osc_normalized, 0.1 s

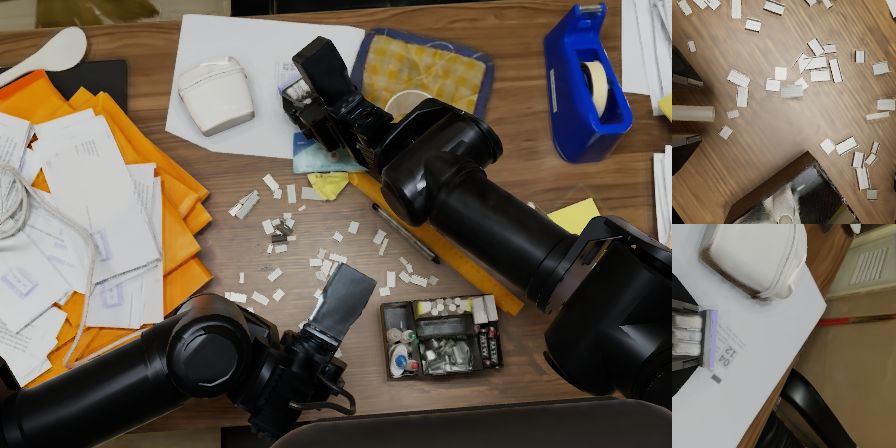R 550 64 25, 61 46 -65, 60 -80 0, 34. L 176 67 61, 12 -8 -99, -57 -82 0, 35. Camera 167 39 911, 21 -1 -98, -6 -100 0

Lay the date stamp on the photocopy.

[0.000, 0.000, 0.000, 0.000, 0.000, 0.000, 0.59, 0.001, 0.002, -0.001, 0.000, 0.000, 0.000, 0.36]
